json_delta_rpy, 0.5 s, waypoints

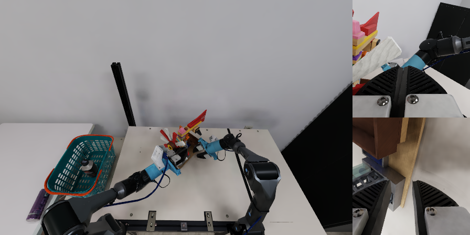R 389 -113 53, 16 62 -77, -41 -67 -62, 29. L 279 -21 256, 60 -80 3, -77 -56 31, 0. Camera -87 36 853, 70 -2 -71, 1 -100 3

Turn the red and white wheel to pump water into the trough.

{"right": {"position": {"x": 0.8, "y": -0.4, "z": -0.6}, "rotation": {"roll": -0.2, "pitch": 0.2, "yaw": 0.1}, "grip": 0.31}, "left": {"position": {"x": -6.0, "y": -4.0, "z": -8.0}, "rotation": {"roll": 0.1, "pitch": 0.4, "yaw": -0.8}}}
